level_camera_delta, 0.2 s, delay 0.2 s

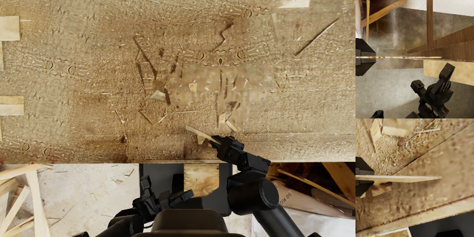R 120 835 -165, -39 90 17, -41 -1 -91, 6. L 26 871 -385, 93 0 36, 0 -100 -1, 3. Camera 865, -2 99 -10, 100 2 0

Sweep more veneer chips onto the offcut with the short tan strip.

R494499484499489500499 L503500500500500500497
